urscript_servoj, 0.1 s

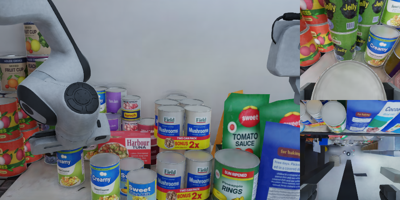R joints 0 -39 -1 -159 -1 121 45, 330 -256 321, 2 -1 -100, 0 -100 1, 78. L joints 16 32 -17 -118 123 152 -91, 630 252 104, 67 32 -67, 43 -90 0, 74. Camera -88 29 421, 97 0 -24, 0 -100 0
servoj([-0.0072, -0.6856, -0.0093, -2.7737, -0.0131, 2.1062, 0.7794]) # right
rq_move(0) # right
servoj([0.2872, 0.5606, -0.2926, -2.0547, 2.1486, 2.6475, -1.5924]) # left
rq_move(15) # left

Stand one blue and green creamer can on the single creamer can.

servoj([0.2869, 0.5501, -0.2909, -2.0516, 2.1273, 2.6573, -1.5712]) # left
rq_move(150) # left
